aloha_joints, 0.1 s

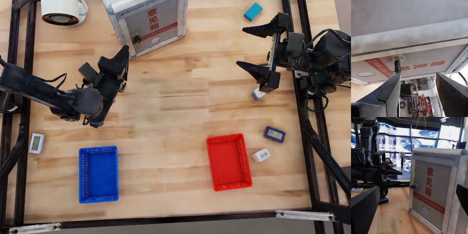R joints -4 16 2 20 9 -5, 48 -209 231, 24 97 11, 97 -25 8, 80. L joints -14 112 36 75 -78 -81, 81 88 165, 90 -44 0, -7 -14 99, 35. Camera -247 -25 848, 21 -1 -98, -6 -100 0
[-0.238, 1.949, 0.632, 1.308, -1.359, -1.413, 0.44, -0.077, 0.273, 0.028, 0.346, 0.157, -0.091, 1.00]

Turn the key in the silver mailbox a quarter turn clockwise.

[-0.238, 1.989, 0.661, 1.307, -1.383, -1.462, 0.42, -0.077, 0.273, 0.028, 0.346, 0.157, -0.091, 1.00]
